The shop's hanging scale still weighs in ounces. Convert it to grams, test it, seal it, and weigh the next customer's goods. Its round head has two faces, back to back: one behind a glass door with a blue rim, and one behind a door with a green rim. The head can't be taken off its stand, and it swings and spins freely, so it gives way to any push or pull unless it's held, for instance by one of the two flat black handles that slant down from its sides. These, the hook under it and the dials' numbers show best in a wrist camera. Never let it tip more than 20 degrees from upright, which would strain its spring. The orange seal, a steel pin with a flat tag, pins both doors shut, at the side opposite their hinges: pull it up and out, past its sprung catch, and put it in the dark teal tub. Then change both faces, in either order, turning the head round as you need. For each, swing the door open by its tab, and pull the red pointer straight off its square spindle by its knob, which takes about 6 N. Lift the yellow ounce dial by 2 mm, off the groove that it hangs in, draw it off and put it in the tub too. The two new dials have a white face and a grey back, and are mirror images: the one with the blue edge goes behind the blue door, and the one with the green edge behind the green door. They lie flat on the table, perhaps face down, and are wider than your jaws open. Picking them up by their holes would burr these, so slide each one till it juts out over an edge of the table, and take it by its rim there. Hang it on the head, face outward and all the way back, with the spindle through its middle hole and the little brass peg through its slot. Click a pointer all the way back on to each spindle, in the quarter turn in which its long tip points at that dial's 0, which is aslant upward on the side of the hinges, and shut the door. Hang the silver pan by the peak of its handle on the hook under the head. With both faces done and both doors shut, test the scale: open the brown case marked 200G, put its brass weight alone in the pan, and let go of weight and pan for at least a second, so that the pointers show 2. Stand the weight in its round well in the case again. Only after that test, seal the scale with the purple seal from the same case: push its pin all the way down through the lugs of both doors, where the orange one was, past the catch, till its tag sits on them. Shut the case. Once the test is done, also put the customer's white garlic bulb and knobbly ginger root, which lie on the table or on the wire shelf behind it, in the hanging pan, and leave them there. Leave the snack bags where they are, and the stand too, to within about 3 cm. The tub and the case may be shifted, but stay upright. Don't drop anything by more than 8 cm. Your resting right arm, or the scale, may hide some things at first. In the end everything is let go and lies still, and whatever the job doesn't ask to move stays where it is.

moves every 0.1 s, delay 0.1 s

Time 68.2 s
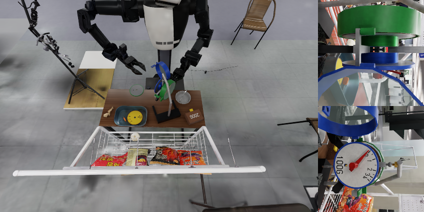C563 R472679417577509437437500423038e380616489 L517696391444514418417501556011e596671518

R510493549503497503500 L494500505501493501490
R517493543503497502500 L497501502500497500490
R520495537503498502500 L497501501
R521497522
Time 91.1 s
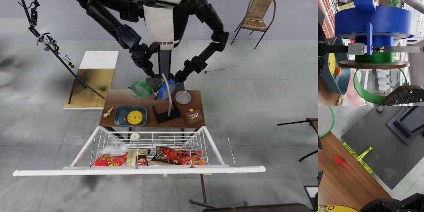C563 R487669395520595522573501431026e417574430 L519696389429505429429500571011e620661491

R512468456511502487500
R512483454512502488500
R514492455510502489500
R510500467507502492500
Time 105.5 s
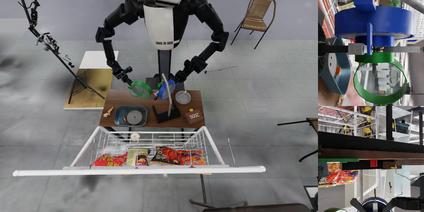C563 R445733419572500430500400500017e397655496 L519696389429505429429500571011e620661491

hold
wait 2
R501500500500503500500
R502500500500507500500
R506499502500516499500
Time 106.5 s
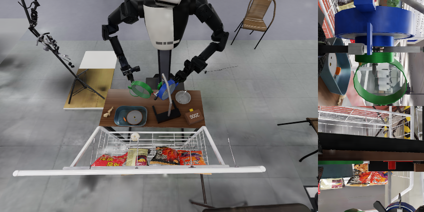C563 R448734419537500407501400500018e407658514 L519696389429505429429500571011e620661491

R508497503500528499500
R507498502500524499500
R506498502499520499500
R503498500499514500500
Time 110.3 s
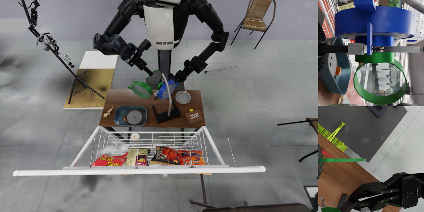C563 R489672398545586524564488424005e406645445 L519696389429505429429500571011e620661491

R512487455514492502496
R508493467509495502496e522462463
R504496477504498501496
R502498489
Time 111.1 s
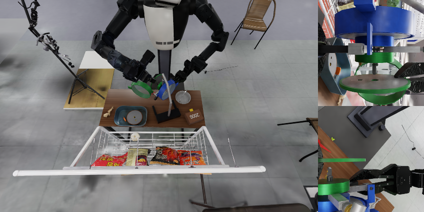C563 R493669384540582540571500429005e417631426 L519696389429505429429500571011e620661491

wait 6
R502499500498500503496
R503498499495499505496
R507498498495499504496
R509499496497500503496e502481493
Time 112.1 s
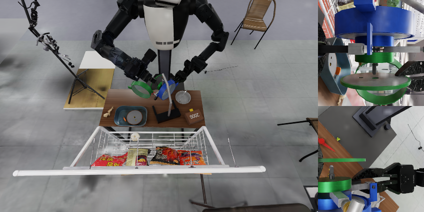C563 R494668383537586536570499429005e418629424 L519696389429505429429500571011e620661491

R510500493e504479491
R507499489
R508499491
R506500494
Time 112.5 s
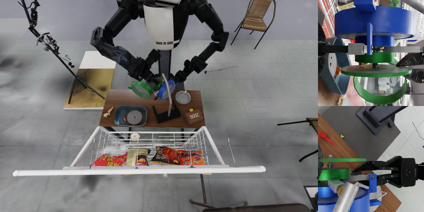C563 R498668380536587535570500429005e420623422 L519696389429505429429500571011e620661491

R504500495e503484495
R504500495e502481495
R501501497
R500503499
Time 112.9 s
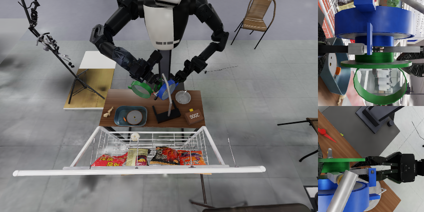C563 R499668379535587535571500429005e421620420 L519696389429505429429500571011e620661491

R500502500
Re499494499
Re500494499
hold
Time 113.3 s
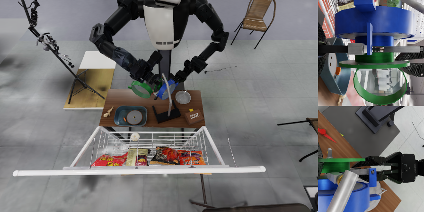C563 R500668379536586535571500429005e421619420 L519696389429505429429500571011e620661491

hold
hold
R500501499500500500514
R500501499500500500511
R500501500500500500509
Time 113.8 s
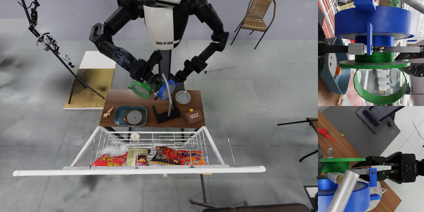C563 R500668378536587535570500429012e421618420 L519696389429505429429500571011e620661491

hold
hold
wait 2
R497493498
R494485494
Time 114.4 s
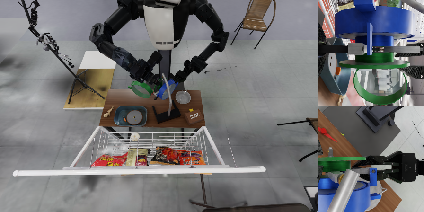C563 R499668379535587535571500429015e421617420 L519696389429505429429500571011e620661491

R491477491
R489473492e498477498
R488481502497500503505e488475504
R485491510494500506505
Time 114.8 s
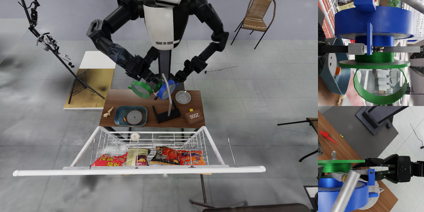C563 R495659376535588534570500429016e418612421 L519696389429505429429500571011e620661491

R484505531492499508512
R481513543489499510510
R484525545489497511512
R490535539490496511508e481494516
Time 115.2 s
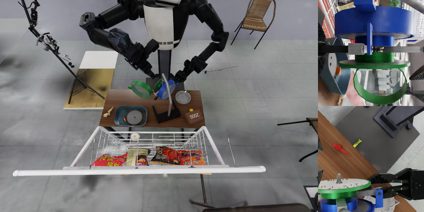C563 R488664390522595520571499429028e408609428 L519696389429505429429500571011e620661491

R494550529493498509506e491502508
R496558520493498508500
R499565515495499507500
R503567512496499506500
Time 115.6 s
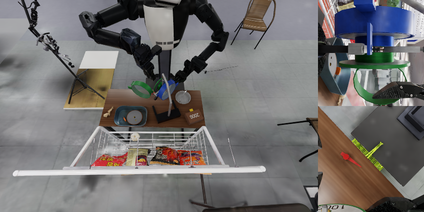C563 R487687397511599509572498431033e405612430 L519696389429505429429500571011e620661491

R503568510497499506500
R502567510497499506500e516533494
R501557508497500505500e514531496
R502549509498500504500
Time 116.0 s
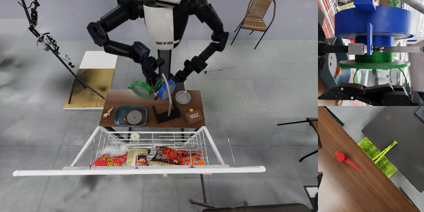C563 R488713400503600502573499432033e411622427 L519696389429505429429500571011e620661491

R501532504498500503500
R499521503
R499509499
R499504500
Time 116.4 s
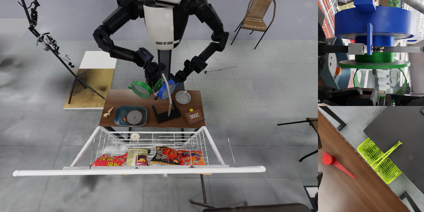C563 R488722401500600501573500432033e414627426 L519696389429505429429500571011e620661491

hold
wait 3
R500506499500495500500
R500511499500490500500
R499518500500491501500
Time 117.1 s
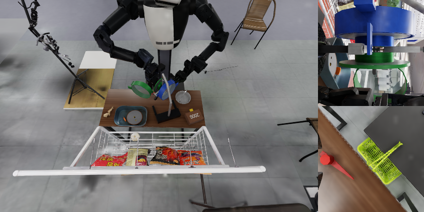C563 R489725401501600501578500438033e414628426 L519696389429505429429500571011e620661491

R499522499499493501500
R499520501500497501495
R498516501501500500495
R500508499500500500468
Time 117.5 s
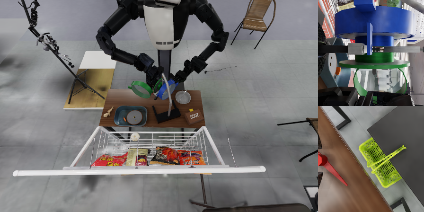C563 R489732400500600500582500442031e416630426 L519696389429505429429500571011e620661491

R499502500500500501470
R500499500500500500479
R499499501500500500484
R499499501500500500484
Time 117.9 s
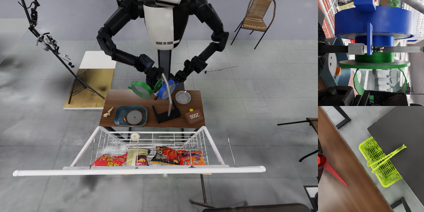C563 R489733400500600500582500442017e416630426 L519696389429505429429500571011e620661491

R499499501500500500484
hold
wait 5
R499492499
R500483500
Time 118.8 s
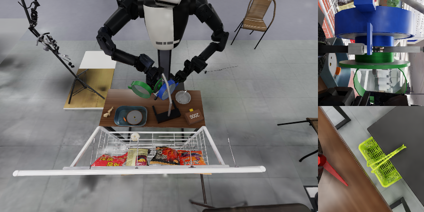C563 R488732401500600500582500443017e415629427 L519696389429505429429500571011e620661491

R501476501501503496490
R500474503501506491490
R498475504501512484490
R499475508501516479490
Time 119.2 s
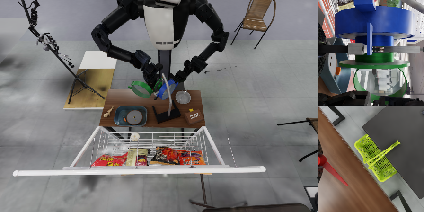C563 R488722402513599500575491435017e406626433 L519696389429505429429500571011e620661491

R498475509502518477490
R500474509503518475490
R500473505502519474490
R499474503502520475490
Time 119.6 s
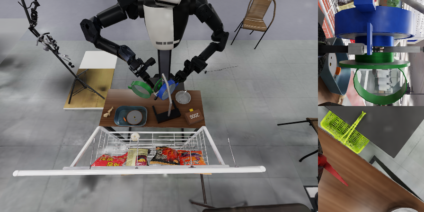C563 R487711404547588495546470417017e391623451 L519696389429505429429500571011e620661491

R501475501502519475490
R502476499502519475490
R502477497503520475490
R501478494503520475490
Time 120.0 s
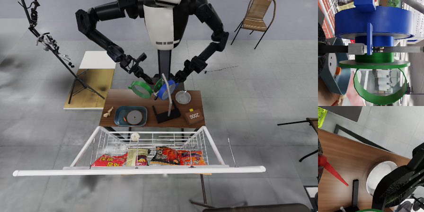C563 R489699403573565479507462408017e383619466 L519696389429505429429500571011e620661491

R503479493503519475490
R504481491504519475490
R505482489504520475490
R506482487503520475490
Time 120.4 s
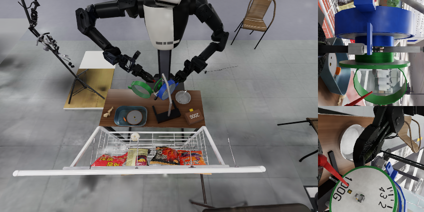C563 R491689398583535457466470411017e382620470 L519696389429505429429500571011e620661491

R510482487503518475490
R510483486503518475490
R508486488503516479490e510530494
R507490490503513482490e510529497
